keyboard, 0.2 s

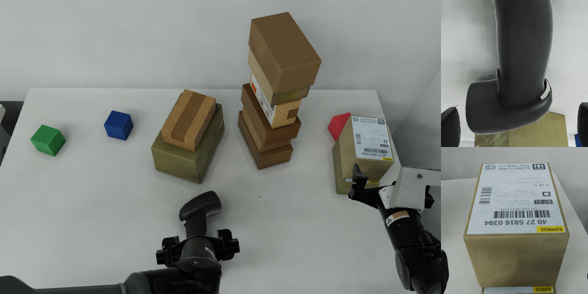R 335 625 354, 9 39 92, 99 2 -10, 93. L -26 687 240, -4 81 59, -99 6 -14, 79. Camera 779, 2 83 55, 100 -3 0

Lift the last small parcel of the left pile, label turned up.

R> f1 L> d8 r12 w6 k1 q6 l5 z15
